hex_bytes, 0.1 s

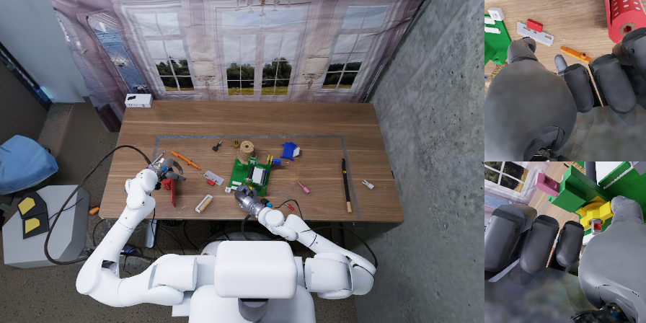R 38 1259 553, 19 28 94, 98 3 -21, 45, tips -70 -134 235, -67 -190 235, -26 -135 139, -12 -144 129, 5 -151 122. L -255 1154 558, 40 90 -18, -44 36 82, 32, tips -69 148 218, -70 190 219, -32 147 125, -13 153 117, 9 153 118. Camera 1335, 1 88 48, 100 -1 0

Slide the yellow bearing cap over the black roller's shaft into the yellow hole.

80080080080080080066E7EA8278047F87EE801800800800800800800800800800800800800800800800AAF800800800800800800800800800800800800800800800
